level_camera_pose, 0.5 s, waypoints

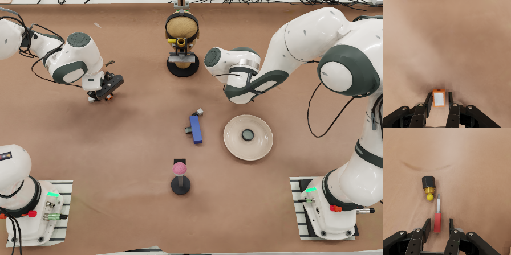R 255 1046 656, 52 84 16, 28 0 -96, 36. L -350 1055 634, 1 100 -1, -68 0 -73, 32. Camera 1072, 1 91 42, 100 -1 0
R564761414552584516528500404036 L413764408501600499432500427032

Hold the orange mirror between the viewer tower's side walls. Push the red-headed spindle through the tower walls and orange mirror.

R563763415552583518530501405036 L413764409500600501433500425032
